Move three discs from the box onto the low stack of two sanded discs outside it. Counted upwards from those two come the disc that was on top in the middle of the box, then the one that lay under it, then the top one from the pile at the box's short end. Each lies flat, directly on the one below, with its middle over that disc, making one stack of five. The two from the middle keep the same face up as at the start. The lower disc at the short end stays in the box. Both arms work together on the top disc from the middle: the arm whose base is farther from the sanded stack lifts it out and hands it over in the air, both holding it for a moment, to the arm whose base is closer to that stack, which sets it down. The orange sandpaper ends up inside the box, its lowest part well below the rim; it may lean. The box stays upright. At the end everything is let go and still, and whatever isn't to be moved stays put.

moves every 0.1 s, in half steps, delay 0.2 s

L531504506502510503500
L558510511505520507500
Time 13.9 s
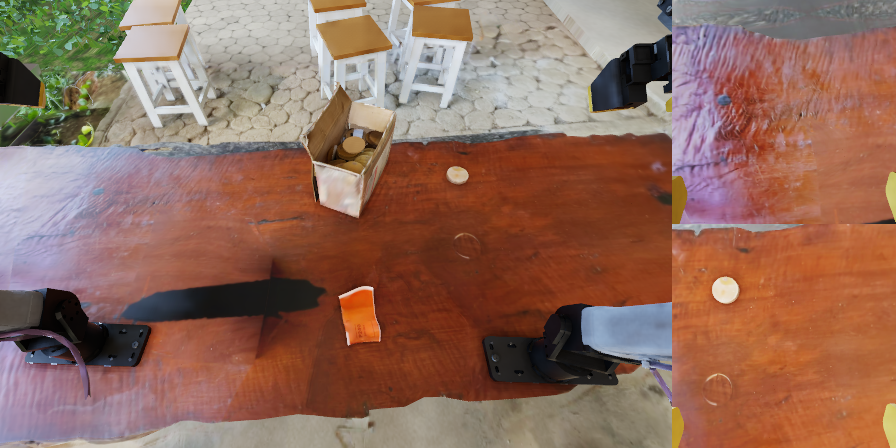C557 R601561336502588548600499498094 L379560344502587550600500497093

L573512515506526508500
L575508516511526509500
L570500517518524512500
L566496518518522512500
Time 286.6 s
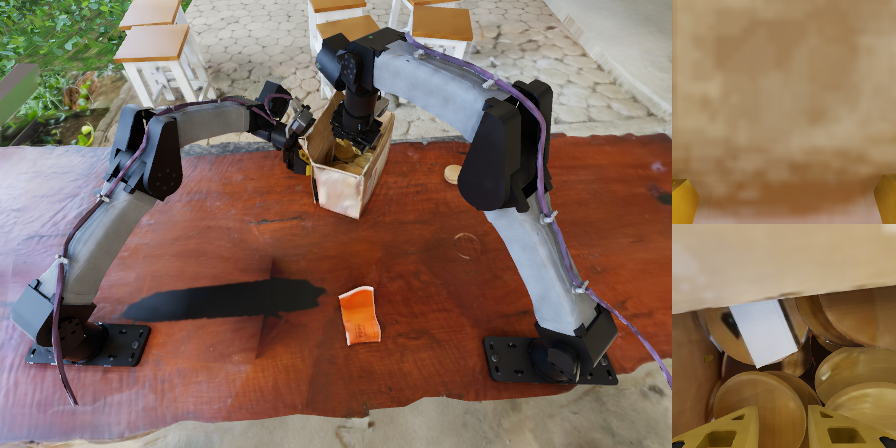C557 R508614377494595530585521451020 L495620377590516460460499408081

R494486499
R494486499
R494486499
R494488499
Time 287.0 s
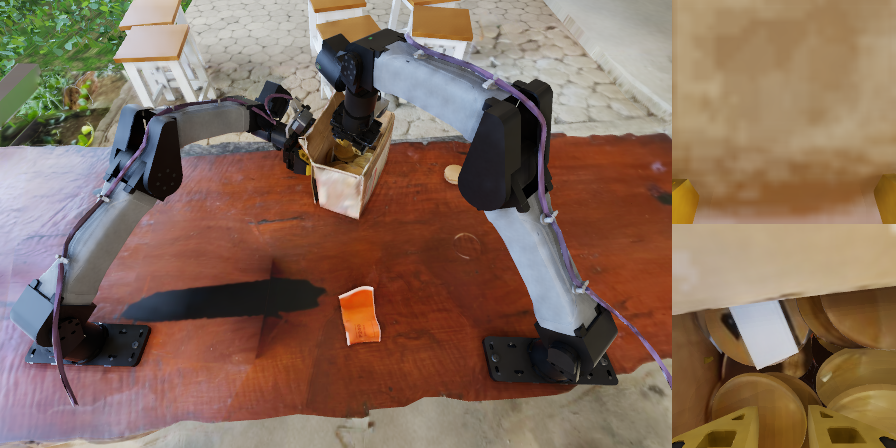C557 R508614377494595530585521451020 L495620377590516460460499408081

R494488499
R494488499
R496490498
R499494498
hold
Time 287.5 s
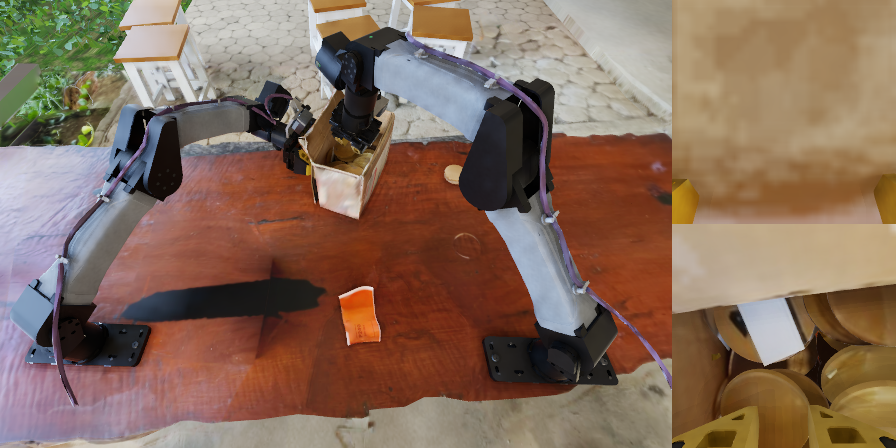C557 R507613377492595531584523451020 L495620377590516460460499408081

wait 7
R508502497
R512502496
R517504493498500497500
R518502497
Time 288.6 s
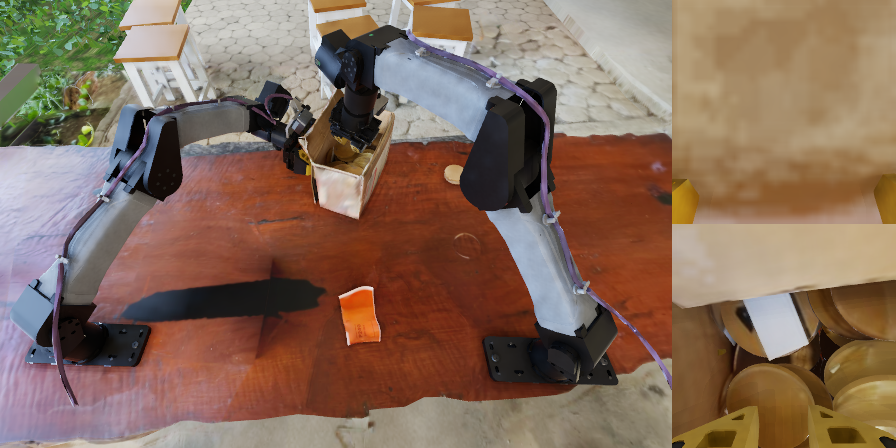C557 R507612377492595531584523451020 L495620377590516460460499408081

R514502500
R514504503
R508506504
R506506508
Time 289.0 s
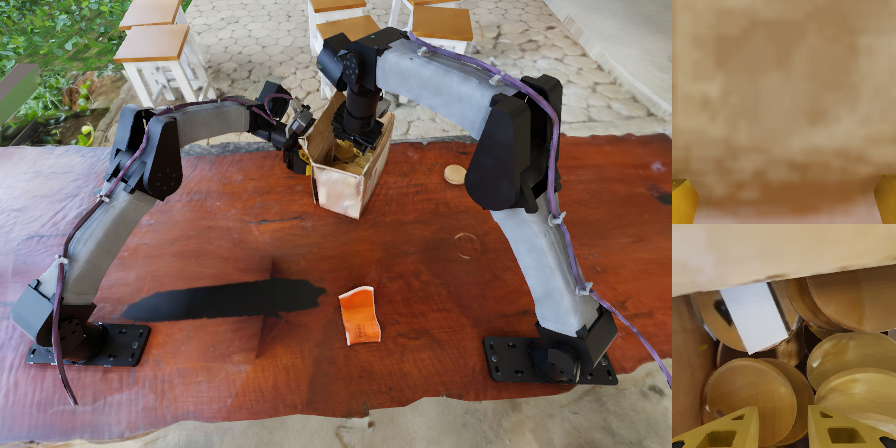C557 R509613375494595529585521451020 L495620377590516460460499408081

R504506509
R504506509
R501506509
R503506508
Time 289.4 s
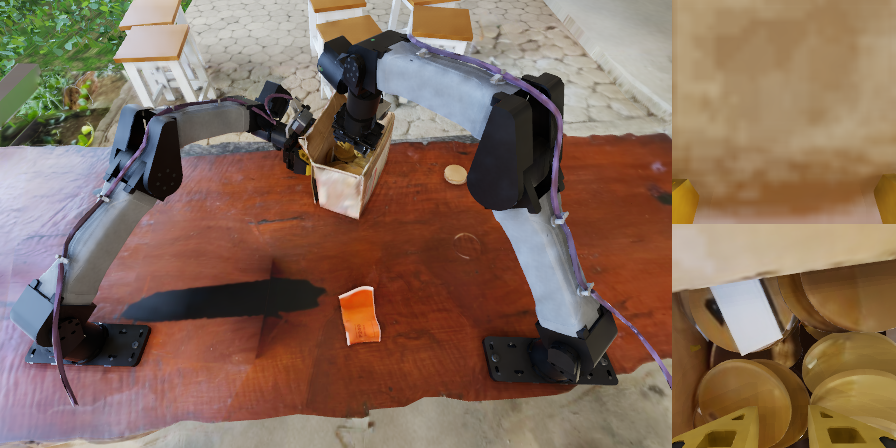C557 R509614375494595529585521451020 L495620377590516460460499408081

R503508508
R503510508
R503510508
R506510508
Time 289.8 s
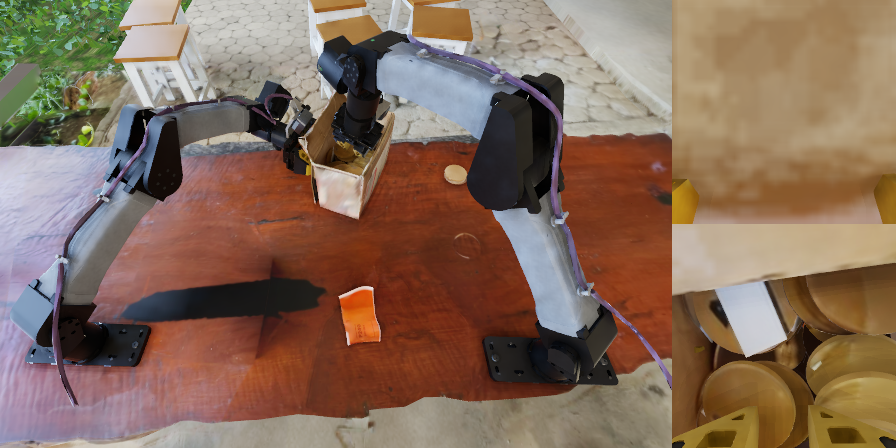C557 R508614375493595530585521451020 L495620377590516460460499408081

R506510508
R505510507
R505510507
R503510505
R505508504
R502504503
